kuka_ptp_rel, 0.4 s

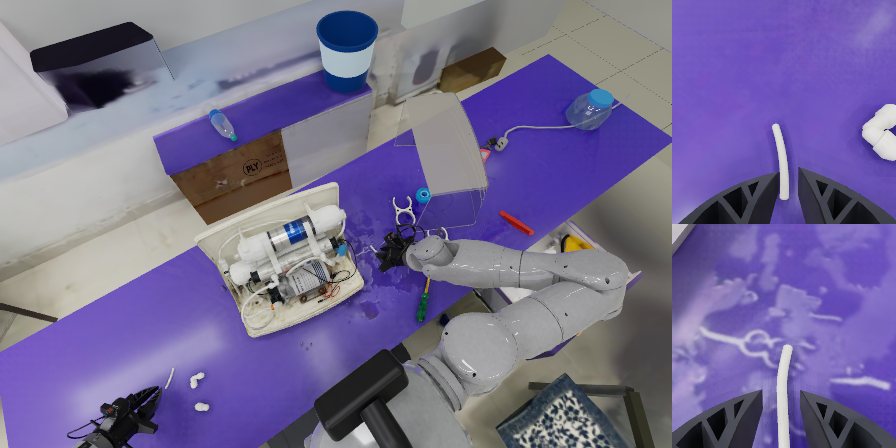R joints -15 11 -22 -128 84 21 -20, 337 -321 33, 58 13 -80, 22 -98 0, 21. L joints 46 6 -10 -86 -58 -8 -48, 348 423 48, 43 -55 -72, -78 -63 2, 20. Camera 82 29 1018, 39 -25 -89, -55 -84 0

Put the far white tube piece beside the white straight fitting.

R: PTP_REL {A1 -0.47, A2 -4.00, A3 -1.17, A4 3.12, A5 0.64, A6 -2.18, A7 -0.74}
R: GRIP(19.9)
L: PTP_REL {A1 -3.61, A2 5.55, A3 -5.88, A4 3.47, A5 -0.92, A6 3.47, A7 -12.96}
L: GRIP(46.0)
